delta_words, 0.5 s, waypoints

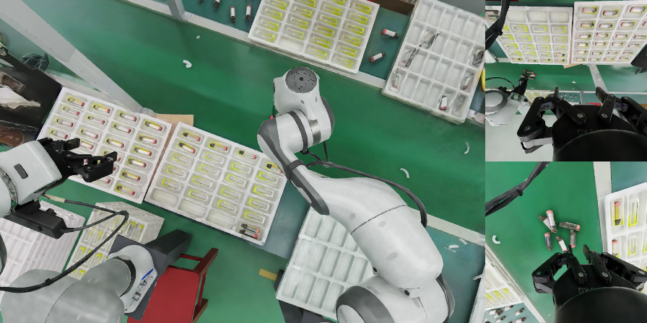R 123 842 254, 0 100 0, -60 0 -80, 32. L -325 532 106, 18 88 44, -94 2 34, 88. Camera 930, -1 99 14, 100 1 0

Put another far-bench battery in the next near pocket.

R right 5 down 71 away 1 tipright 1 close 1
